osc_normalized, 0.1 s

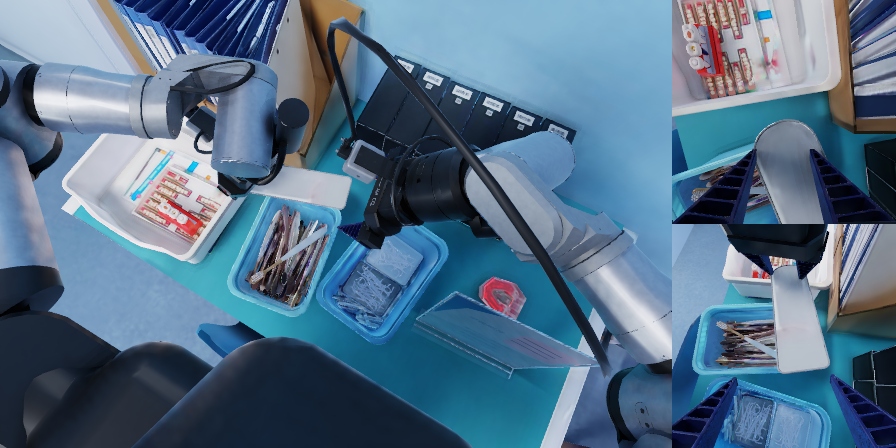R 372 99 256, -14 66 -74, 99 16 -4, 94. L 346 286 194, 9 28 -96, 99 -14 5, 53. Camera 150 0 867, 27 16 -95, 50 -87 0

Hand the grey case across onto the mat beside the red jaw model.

[0.000, 0.000, 0.000, 0.000, 0.000, 0.000, -0.82, 0.003, -0.055, 0.061, -0.005, 0.008, -0.019, 0.10]
